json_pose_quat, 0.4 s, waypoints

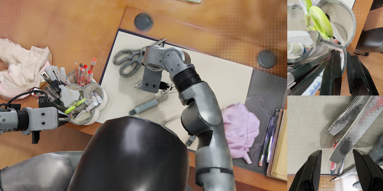R 322 49 17, 22 2 -97, -8 100 0, 39. L 67 231 81, 26 -56 -79, -92 -38 -3, 7. Camera 103 15 705, 16 5 -99, 33 -94 0
{"right": {"position": [0.322, 0.049, 0.017], "rotation": [0.112, -0.042, 0.993, 0.005], "gripper": 0.039}, "left": {"position": [0.067, 0.231, 0.081], "rotation": [0.167, 0.783, -0.531, 0.278], "gripper": 0.007}}

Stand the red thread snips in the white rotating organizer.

{"right": {"position": [0.319, 0.049, 0.015], "rotation": [0.106, -0.042, 0.993, 0.007], "gripper": 0.038}, "left": {"position": [0.066, 0.231, 0.081], "rotation": [0.168, 0.782, -0.532, 0.278], "gripper": 0.006}}
